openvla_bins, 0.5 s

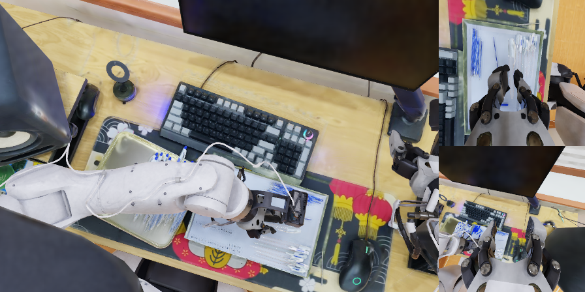R 300 -13 576, 4 -62 78, 100 4 -1, 63. L 118 181 861, 55 44 71, -22 90 -38, 8. Camera 958, 0 -27 -96

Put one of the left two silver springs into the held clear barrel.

116 137 140 122 129 114 22 94 110 100 142 192 114 0
